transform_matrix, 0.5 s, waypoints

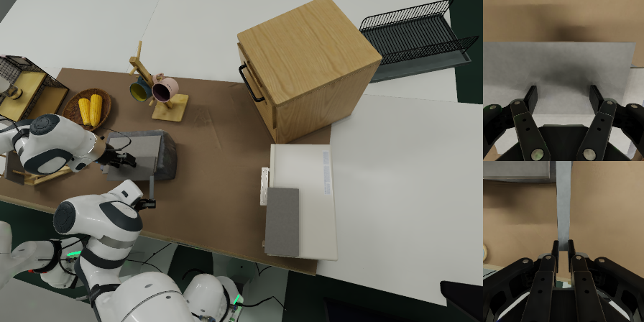R 298 -109 147, 25 5 -97, 18 -98 0, 14. L 421 50 137, 0 -1 -100, -18 98 -1, 71. Camera 255 -583 921, 30 20 -93, 20 -97 -15
right matrix: 0.950 0.180 0.255 0.298 0.174 -0.984 0.047 -0.109 0.259 0.000 -0.966 0.147; gripper: 0.014
left matrix: -0.984 -0.176 0.004 0.421 -0.176 0.984 -0.010 0.050 -0.002 -0.011 -1.000 0.137; gripper: 0.071

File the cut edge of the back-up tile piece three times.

right matrix: 0.948 0.177 0.263 0.284 0.172 -0.984 0.043 -0.026 0.267 0.004 -0.964 0.141; gripper: 0.000
left matrix: -0.986 -0.168 0.014 0.421 -0.168 0.986 0.003 0.050 -0.014 0.001 -1.000 0.129; gripper: 0.070
